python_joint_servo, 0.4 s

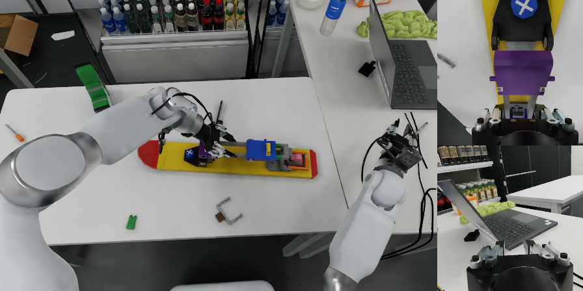R joints -42 91 66 84 -6 -24 2, 644 -556 115, 81 -54 -23, -58 -80 -14, 32. L joints 143 74 -70 -59 94 7 -52, 581 -26 86, -6 -71 -70, 100 -8 -1, 48. Camera 168 37 896, 47 -1 -88, -3 -100 0
right.servo_j([-0.733, 1.589, 1.148, 1.474, -0.108, -0.417, 0.027])
right.gripper.move(0.032)
left.servo_j([2.504, 1.297, -1.230, -1.031, 1.641, 0.125, -0.909])
left.gripper.move(0.048)

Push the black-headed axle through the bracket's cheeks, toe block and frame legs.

right.servo_j([-0.650, 1.546, 1.184, 1.424, 0.123, -0.569, 0.163])
right.gripper.move(0.031)
left.servo_j([2.523, 1.282, -1.277, -1.029, 1.685, 0.101, -0.910])
left.gripper.move(0.034)
